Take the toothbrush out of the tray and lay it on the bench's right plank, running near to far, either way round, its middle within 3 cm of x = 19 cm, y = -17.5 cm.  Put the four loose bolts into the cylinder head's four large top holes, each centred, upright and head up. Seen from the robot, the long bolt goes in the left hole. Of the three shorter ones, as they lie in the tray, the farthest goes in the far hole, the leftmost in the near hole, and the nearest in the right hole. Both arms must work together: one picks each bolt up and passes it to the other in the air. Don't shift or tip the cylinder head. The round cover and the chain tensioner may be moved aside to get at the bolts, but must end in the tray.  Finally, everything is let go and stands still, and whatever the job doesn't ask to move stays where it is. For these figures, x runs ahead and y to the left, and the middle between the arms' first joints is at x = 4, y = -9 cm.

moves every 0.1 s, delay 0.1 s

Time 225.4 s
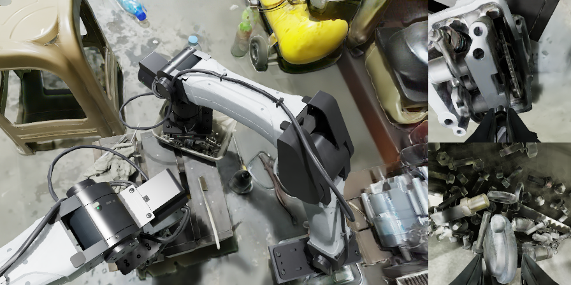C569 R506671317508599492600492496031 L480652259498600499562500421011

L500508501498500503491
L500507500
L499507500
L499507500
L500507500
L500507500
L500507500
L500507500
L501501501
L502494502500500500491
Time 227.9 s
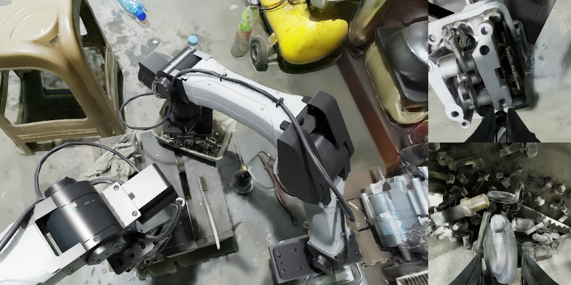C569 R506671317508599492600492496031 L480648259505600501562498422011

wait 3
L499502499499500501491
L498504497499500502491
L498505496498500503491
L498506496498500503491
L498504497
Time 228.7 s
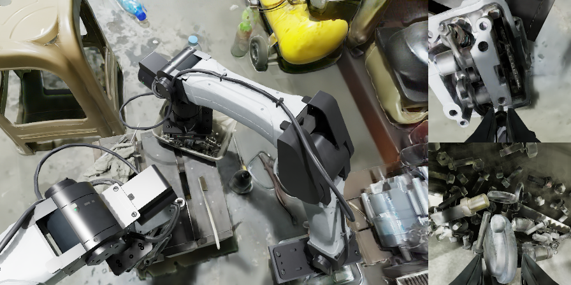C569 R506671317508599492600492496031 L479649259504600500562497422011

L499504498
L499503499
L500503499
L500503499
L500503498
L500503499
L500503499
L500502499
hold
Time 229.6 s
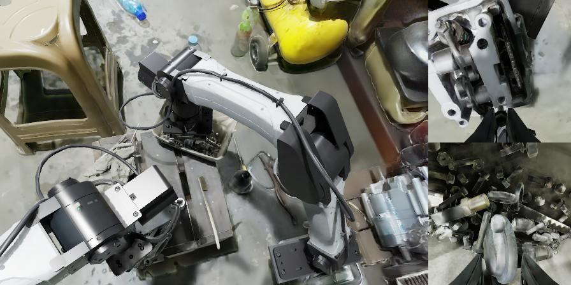C569 R506671317508599492600492496031 L479650258503600499562497422011

hold
hold
hold
hold
hold
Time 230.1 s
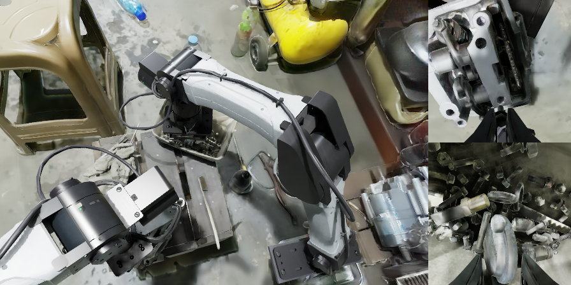C569 R506671317508599492600492496031 L479650258502600499563497422011

L502500502
L504501503
L504502502500501500491
L503501502
L503500502500501500491
L503500502
L502501502
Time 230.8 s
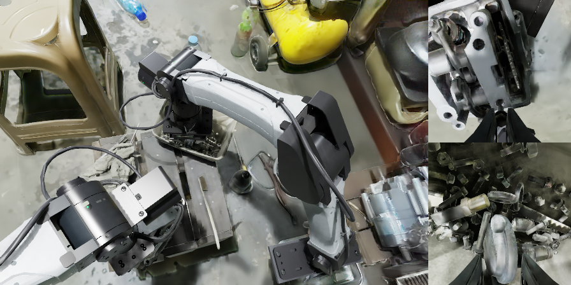C569 R506671317508599492600492496031 L479652258500600497563497422011

L502500502
L502501502500501500491
L501502502
L503504503499501501491
L504505504499501502491
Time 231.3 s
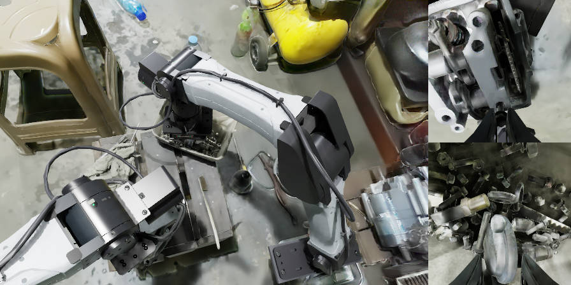C569 R506671317508599492600492496031 L479652258499600496563497422011

L505506505
L505505504
L505500504
L505499504
L505499504
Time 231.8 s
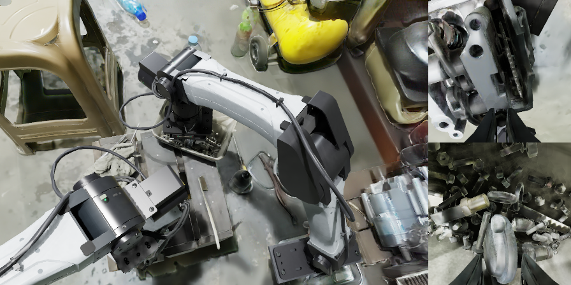C569 R506671317508599492600492496031 L479654258497600494563498422011

L505499504
L505499504
L505499504
L504499503
L503499503
L503498503
L503499503
L503499503
L503499503
L503499502
L503499502
L503499502
L503499502
L503499502
L503499502
L503499502
L503499502
L503499502
L503499502
L503499502
L503499502
L501500501505500494491
L500500500509500489491
L499502499513499484491
L499503499515499481491
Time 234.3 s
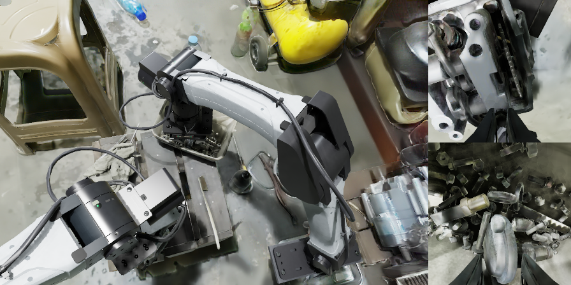C569 R506671317508599492600492496031 L479654258505600501562498421011

L499504500513499484491
L499504500511499487491
L499505501506499493491
L500505501503499497491
L500505501
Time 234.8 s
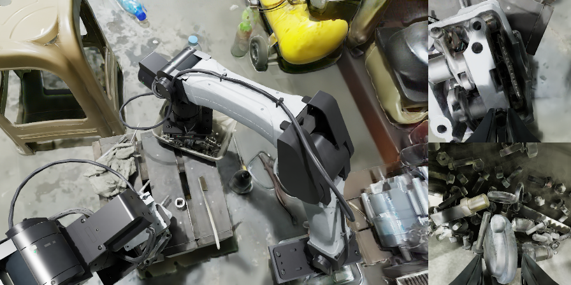C569 R506671317508599492600492496031 L479653257520597513561498421011

L500505501
L500505501
L500505501
L500505501
L500505501
L500504501
L500503501
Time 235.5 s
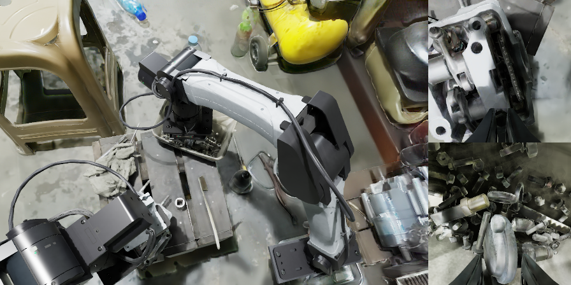C569 R506671317508599492600492496031 L479655257520597514561499421011

hold
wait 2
R500500500500500500495
R500500500500500500495
R500500500501500500495
R500500500500500500495
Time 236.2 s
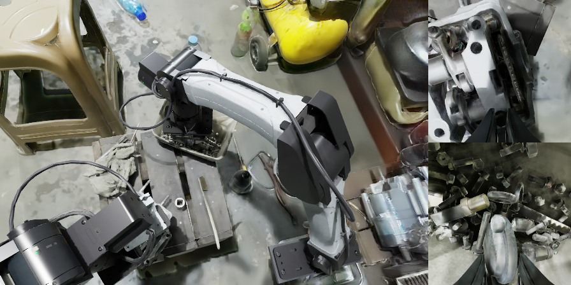C569 R506671316508599492600492496025 L479655257520597514561499421011

R500499501501500500495
R500499501501500500495
R500499501501500500495
R500499501501500500495
R500499501500500500495
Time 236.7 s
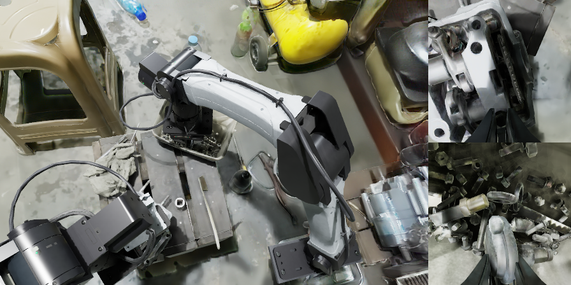C569 R506671316508599492600492496019 L479655257520597514561499421011

R500499501500500500495
R500499501500500500495
R500499500500500500507
hold
hold
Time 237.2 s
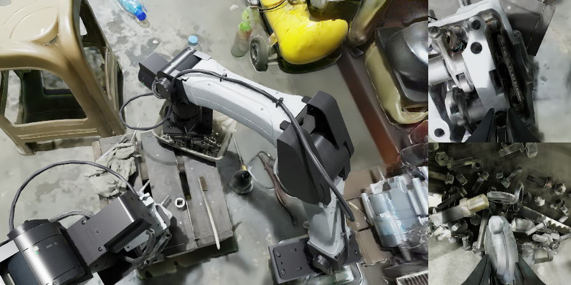C569 R506671316508599492600492496019 L479655257520597514561499421011

hold
R499485502503500503500 L500500501501499499517
R498472503506500506500 L499500501501499499517
R499466503507500507500 L499500501500499500514
R500463503507501508500 L489504492496499504500
R501471502505501506507 L480501486493499508500
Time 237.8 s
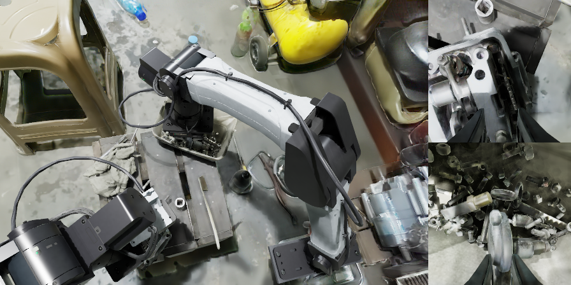C569 R505665317503600498600497496016 L483653261527594519561499421026

R501482501503501504500 L476497482492500511500
R501489507500507493500 L481487484493500508500
R500500500500500500507 L500500500500500500500
R500500500500500500500 L500500500500500500500
R505505493 L497505498
